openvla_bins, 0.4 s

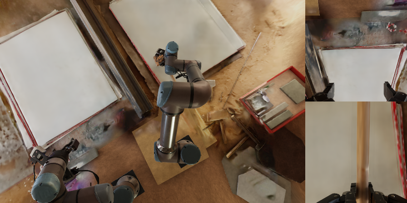R 104 -287 1453, -6 14 99, -91 41 -11, 22. L -407 201 868, -25 -24 94, -86 51 -10, 87. Camera 1408, 0 -18 -98

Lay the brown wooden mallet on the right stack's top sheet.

128 128 128 128 128 128 1 128 128 128 128 128 128 254
